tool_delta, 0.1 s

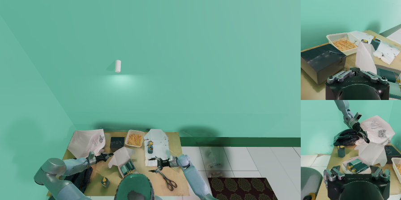R 16 1204 407, -90 42 2, 3 0 100, 86. L -318 1295 539, 69 52 50, 66 -18 -73, 0. Camera 1427, 2 72 70, 100 -2 0

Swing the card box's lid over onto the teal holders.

R500500500500500500501 L520541486500500505500
